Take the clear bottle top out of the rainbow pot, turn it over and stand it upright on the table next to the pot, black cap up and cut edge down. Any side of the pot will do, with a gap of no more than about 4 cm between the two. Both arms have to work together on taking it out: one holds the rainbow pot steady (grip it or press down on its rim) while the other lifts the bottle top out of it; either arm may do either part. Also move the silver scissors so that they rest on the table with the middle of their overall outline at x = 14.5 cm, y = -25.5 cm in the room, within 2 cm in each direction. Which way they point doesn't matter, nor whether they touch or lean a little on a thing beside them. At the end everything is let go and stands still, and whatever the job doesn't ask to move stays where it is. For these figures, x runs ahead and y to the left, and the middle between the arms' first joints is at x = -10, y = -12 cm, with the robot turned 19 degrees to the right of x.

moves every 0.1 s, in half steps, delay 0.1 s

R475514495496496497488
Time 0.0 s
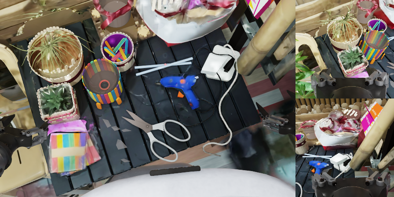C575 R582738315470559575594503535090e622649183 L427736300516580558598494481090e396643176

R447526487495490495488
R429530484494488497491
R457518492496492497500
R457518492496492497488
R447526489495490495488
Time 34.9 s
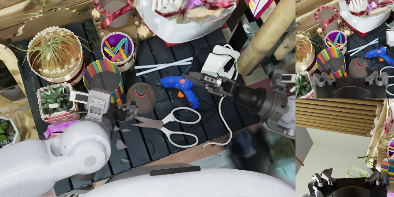C575 R526720326406488533496597522089e634659260 L481737314516582555596499473090e390662241

done
